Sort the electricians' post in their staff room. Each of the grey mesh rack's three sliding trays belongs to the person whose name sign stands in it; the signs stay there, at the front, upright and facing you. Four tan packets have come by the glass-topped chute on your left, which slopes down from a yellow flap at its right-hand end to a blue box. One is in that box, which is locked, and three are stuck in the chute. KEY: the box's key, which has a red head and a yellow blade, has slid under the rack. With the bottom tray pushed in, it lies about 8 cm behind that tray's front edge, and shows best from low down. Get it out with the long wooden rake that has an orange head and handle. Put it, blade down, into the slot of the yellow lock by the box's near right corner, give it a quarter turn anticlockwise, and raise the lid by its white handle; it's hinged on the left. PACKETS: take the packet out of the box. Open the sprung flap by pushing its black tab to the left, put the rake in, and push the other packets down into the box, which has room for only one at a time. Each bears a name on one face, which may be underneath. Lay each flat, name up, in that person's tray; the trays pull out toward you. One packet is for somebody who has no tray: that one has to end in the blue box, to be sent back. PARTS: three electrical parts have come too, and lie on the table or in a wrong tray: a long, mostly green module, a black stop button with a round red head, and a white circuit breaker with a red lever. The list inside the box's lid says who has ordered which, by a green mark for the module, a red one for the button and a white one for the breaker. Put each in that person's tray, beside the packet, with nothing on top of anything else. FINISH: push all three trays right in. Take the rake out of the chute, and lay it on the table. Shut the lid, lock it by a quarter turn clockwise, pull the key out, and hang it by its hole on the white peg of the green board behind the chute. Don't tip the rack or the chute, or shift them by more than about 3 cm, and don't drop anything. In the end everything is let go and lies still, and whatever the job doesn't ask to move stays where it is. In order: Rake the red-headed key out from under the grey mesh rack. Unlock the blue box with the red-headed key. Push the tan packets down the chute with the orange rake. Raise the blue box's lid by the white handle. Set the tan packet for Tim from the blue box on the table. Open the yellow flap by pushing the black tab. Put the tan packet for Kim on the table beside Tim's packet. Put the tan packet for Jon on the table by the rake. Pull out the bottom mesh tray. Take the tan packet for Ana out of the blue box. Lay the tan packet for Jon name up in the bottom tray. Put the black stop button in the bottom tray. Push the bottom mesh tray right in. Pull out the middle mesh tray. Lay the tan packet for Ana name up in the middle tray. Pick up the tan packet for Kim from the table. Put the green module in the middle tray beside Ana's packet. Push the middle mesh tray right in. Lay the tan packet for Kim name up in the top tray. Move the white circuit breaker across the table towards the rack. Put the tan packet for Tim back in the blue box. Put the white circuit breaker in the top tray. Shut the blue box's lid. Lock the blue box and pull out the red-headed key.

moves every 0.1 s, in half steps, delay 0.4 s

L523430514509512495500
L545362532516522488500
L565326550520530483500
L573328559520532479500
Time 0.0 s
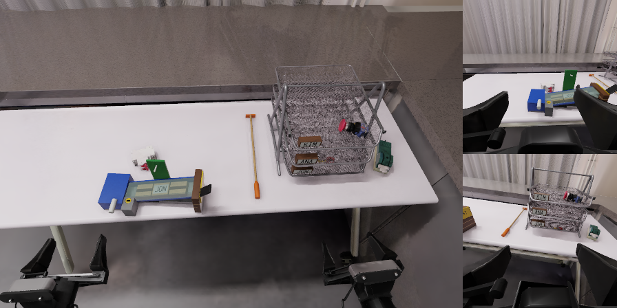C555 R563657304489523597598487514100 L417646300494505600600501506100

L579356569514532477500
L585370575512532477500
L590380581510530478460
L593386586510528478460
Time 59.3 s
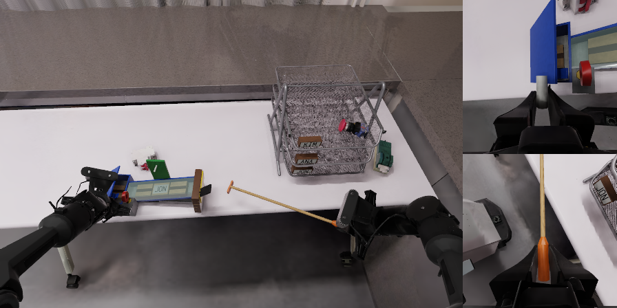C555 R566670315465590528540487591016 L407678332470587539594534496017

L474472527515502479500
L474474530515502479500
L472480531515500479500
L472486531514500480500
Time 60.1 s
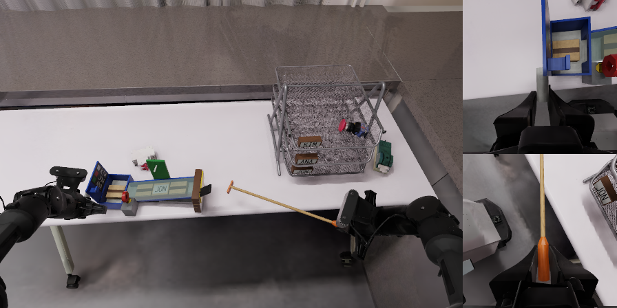C555 R566670315465590528540487591016 L398678331490593536599513494017

L483488531514496492500
L488484530516494495500
L491478528516494500500
L492476530516494500500
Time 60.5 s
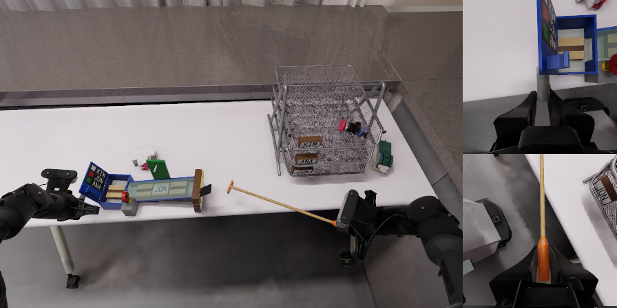C555 R566670315465590528540487591016 L395680331498594535600504493017

L492478530516494500500
L492478530516492500500
L492478526514494501500
L492482519510496501500
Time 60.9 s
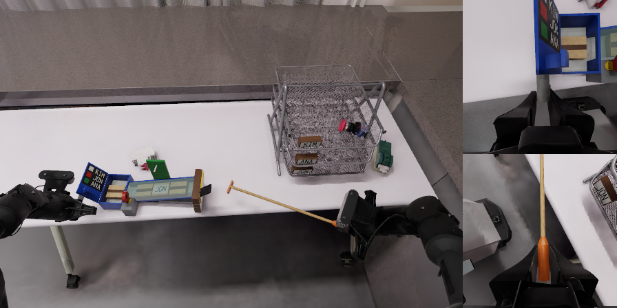C555 R566670315465590528540487591016 L394681331500594535600502493017

L496488512505498501500
L495490508
L498494504
L498496501
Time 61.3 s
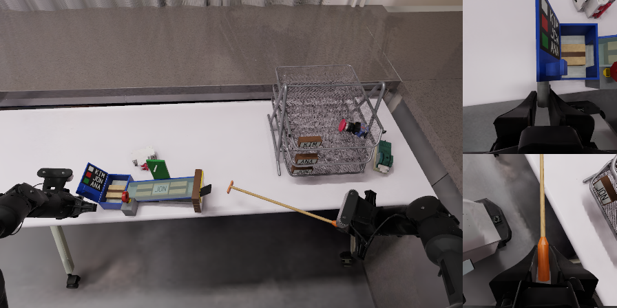C555 R566670315465590528540487591016 L394679333500592539600502495017

hold
hold
hold
hold
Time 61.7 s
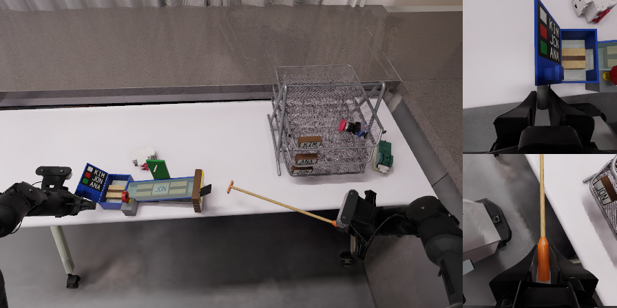C555 R566670315465590528540487591016 L394679334500592540600502495017

L494460501504500502505
L489420504509500504505
L499398510504520511500
L513398511496542516500
L531428521486572523500
L546454533480594528500
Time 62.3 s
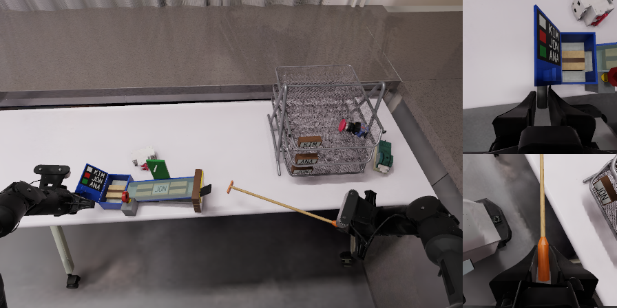C555 R566670315465590528540487591016 L393673335498590543600504496021

L553492538475608531500
L556522532472612531500
L558560526471614529537
L559584521471614526537
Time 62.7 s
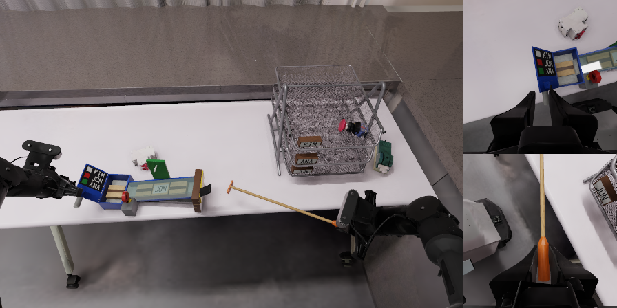C555 R566670315465590528540487591016 L395656340501590543593515466021

L557598517476606522522
L553598510478598518500
L546584503482580513500
L538570498483568510500
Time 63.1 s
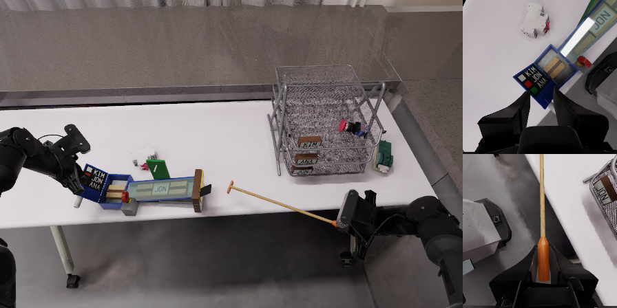C555 R566670315465590528540487591016 L403662348507596529552521417053

L525542495487542505500
L515520491492522502500
L508508486494510501500
L507504484493506500500
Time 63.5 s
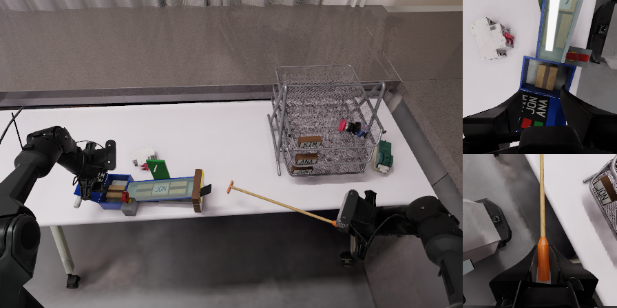C555 R566670315465590528540487591016 L410676350510598516506516401056

L507504484493504500500
L509504483493504500500
L508504486493504500500
L505504485493502500500
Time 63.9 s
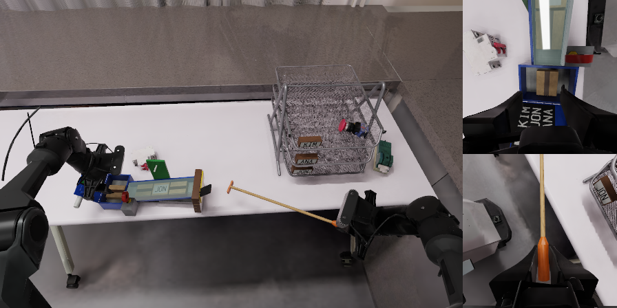C555 R566670315465590528540487591016 L411678351510598515498515401056

L503504489
L500502493
L500502496
hold
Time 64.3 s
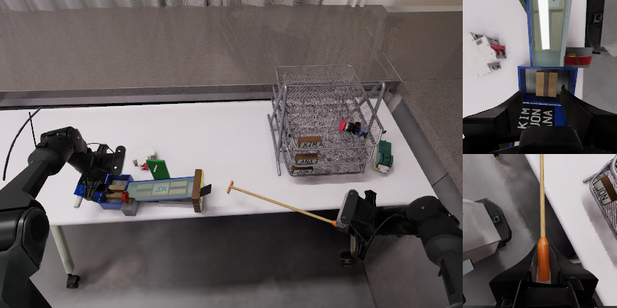C555 R566670315465590528540487591016 L411678351510599513496514401056

hold
hold
L499524498490500499500
L500544496478500499500
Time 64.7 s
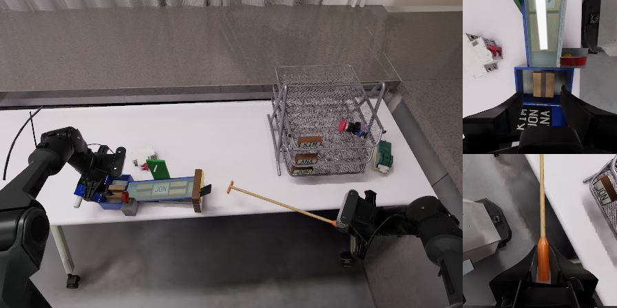C555 R566670315465590528540487591016 L411678350510599512496512401056

L499556498480500498500
L500556500487500498500
L499546503
L498538508
L500522507
L500510504
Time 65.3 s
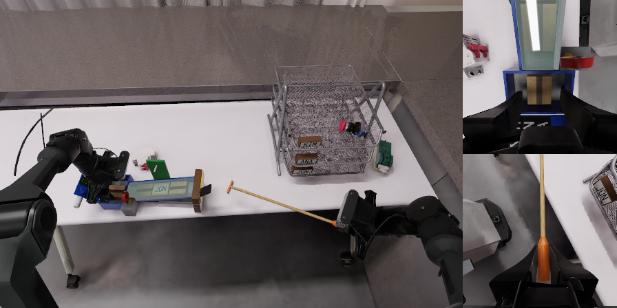C555 R566670315465590528540487591016 L411687348511599501495501400056

hold
hold
hold
hold
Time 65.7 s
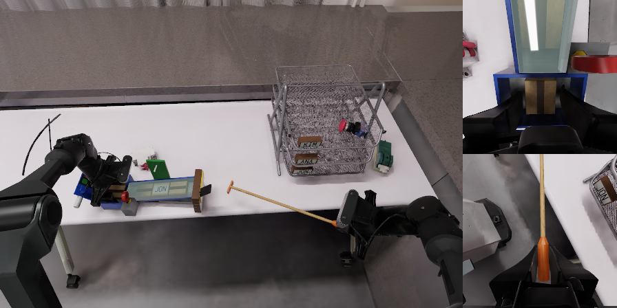C555 R566670315465590528540487591016 L411692349511599501496501400056

L501500502502498499494
L501500502502498499494
L501500502502498499488
L500498500500500500488
L500498500500500500488
L500498500500500500488
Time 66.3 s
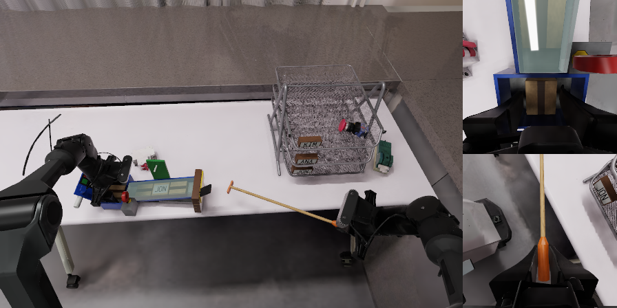C555 R566670315465590528540487591016 L411692350511599501496502400052

L500498500500500500494
L500498500500500500494
L500498500500500500494
L500498500500500500504
